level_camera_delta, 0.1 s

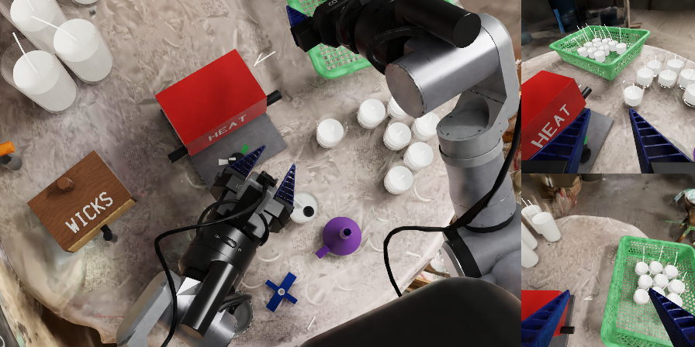R 86 790 424, -44 59 67, 83 0 55, 103. L 25 920 209, 46 32 83, 85 12 -51, 53. Camera 1044, 0 98 20, 100 0 0

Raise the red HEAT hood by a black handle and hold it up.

L440500479515513506491
